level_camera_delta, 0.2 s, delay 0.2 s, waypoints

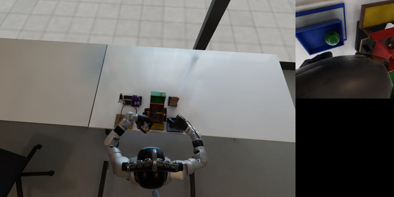R 187 1043 286, -25 86 45, -94 -33 12, 44, tips -30 53 136, -31 102 127, -56 38 53. L -11 992 198, 26 41 -87, 89 25 39, 16, tips 28 71 127, 28 93 123, 58 42 50. Camera 1137, 0 92 40, 100 0 0

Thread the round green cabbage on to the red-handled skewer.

R518538502507500495506t500501500i500500500m500500500 L500499500500499500484t500500500i500500500
